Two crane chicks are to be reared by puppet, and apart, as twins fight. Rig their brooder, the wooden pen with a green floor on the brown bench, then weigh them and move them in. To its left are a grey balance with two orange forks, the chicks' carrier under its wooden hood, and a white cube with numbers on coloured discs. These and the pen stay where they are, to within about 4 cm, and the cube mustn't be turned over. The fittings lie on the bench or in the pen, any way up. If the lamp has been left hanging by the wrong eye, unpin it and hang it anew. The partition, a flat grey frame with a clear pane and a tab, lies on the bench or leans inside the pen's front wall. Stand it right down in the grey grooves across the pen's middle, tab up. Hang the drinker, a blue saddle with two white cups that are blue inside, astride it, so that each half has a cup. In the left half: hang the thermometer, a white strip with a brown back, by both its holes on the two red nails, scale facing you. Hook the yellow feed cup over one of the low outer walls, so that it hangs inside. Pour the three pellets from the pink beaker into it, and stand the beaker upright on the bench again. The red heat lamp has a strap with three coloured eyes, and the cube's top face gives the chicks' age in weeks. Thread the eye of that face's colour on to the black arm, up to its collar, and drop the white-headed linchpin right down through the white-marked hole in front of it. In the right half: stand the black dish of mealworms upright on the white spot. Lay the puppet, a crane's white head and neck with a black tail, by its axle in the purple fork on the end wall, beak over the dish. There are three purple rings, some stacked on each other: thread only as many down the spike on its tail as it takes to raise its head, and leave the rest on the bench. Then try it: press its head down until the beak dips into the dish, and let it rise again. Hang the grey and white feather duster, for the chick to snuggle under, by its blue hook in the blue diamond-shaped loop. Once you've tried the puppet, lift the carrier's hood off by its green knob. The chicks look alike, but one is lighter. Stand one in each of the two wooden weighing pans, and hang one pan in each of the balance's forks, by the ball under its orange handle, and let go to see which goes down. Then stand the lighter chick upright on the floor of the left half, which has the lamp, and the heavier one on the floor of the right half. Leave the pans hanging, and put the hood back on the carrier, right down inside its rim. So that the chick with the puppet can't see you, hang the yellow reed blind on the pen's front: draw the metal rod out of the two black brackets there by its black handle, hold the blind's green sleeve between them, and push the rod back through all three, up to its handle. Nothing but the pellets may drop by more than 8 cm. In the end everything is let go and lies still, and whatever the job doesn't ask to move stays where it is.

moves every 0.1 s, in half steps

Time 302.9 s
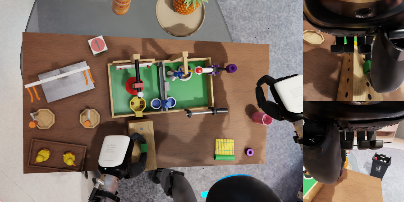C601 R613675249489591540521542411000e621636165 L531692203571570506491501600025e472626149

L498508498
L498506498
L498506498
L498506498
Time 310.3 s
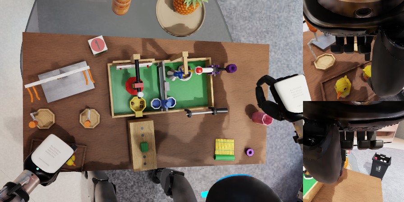C601 R613675249489591540521542411000e621636165 L473700195520596482564501577050e465617167

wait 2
L502510498
L502516496
L501522490
L499518484
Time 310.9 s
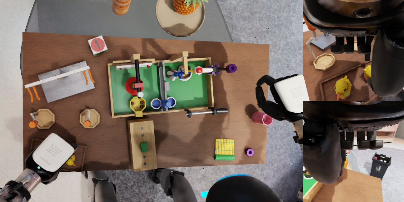C601 R613675249489591540521542411000e621636165 L473702196520597483564500577050e465618167

L503518484
L503518486
L505520486
L503520484498500500500
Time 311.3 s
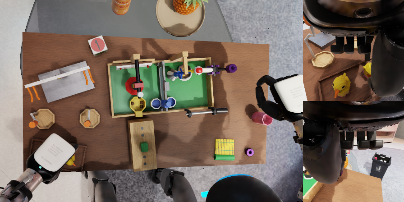C601 R613675249489591540521542411000e621636165 L473705195520597483564501577050e466620168

L503516486
L503510490
L503506490
L503506488498500498460
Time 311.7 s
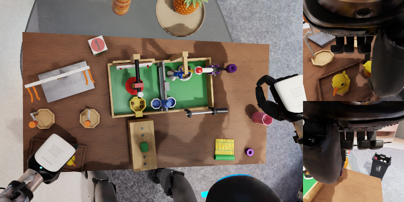C601 R613675249489591540521542411000e621636165 L473706195519597484563500577041e466621167

L503506490498500498460
L503506490496500498472
L503506488496502500475
L503506488496502500475
